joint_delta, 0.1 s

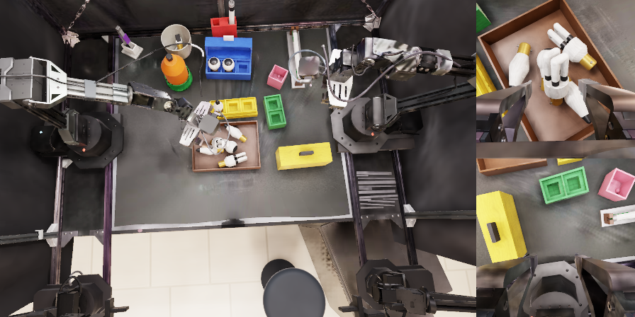R joints -7 -37 31 -1 88 2, 32 -281 253, 2 15 -99, 99 -16 0, 40. L joints 4 4 35 -39 26 63, -35 44 96, -27 -49 -83, -87 50 -1, 53. Camera -287 -21 1020, 19 -1 -98, -6 -100 0

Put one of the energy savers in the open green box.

R500500500500500500501 L496529504461473538499
